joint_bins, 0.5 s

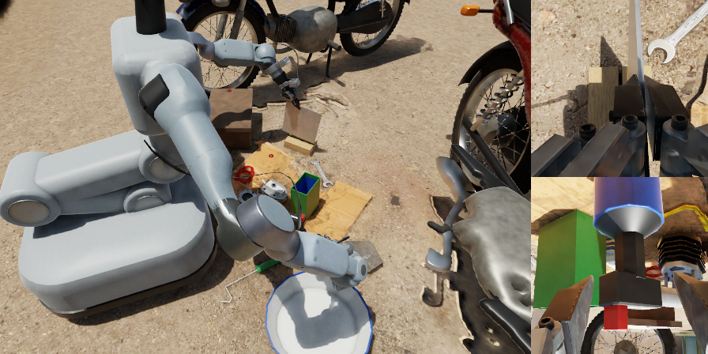R joints -29 22 -48 65 -146 -39 54, 333 -329 177, 5 78 -63, -100 1 -7, 54. L joints 29 -40 8 -62 -21 19 51, 601 331 245, 43 -48 -76, -76 -65 -2, 3. Camera -20 -871 1109, 24 66 -71, 94 -35 0

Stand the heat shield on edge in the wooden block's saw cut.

128 128 128 128 128 128 128 137 123 120 131 140 133 121 126 0
